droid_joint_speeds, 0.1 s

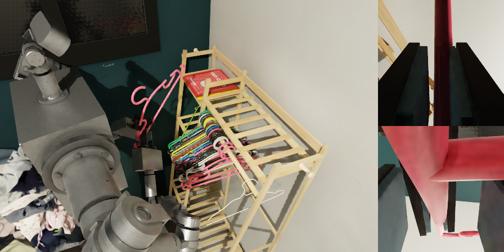R joints 132 -96 -35 56 -104 -80 -138, 250 87 296, 35 76 55, -62 -25 74, 30. L joints -51 -103 124 -106 47 -42 -77, 287 112 330, 67 -57 48, -65 -14 75, 8. Camera 20 -580 955, 41 62 -67, 83 -55 0

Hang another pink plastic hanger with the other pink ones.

[-0.04, -0.05, -0.01, -0.14, -0.02, -0.08, 0.07, 0.68, 0.00, 0.00, 0.00, 0.00, 0.00, 0.00, 0.00, 1.00]
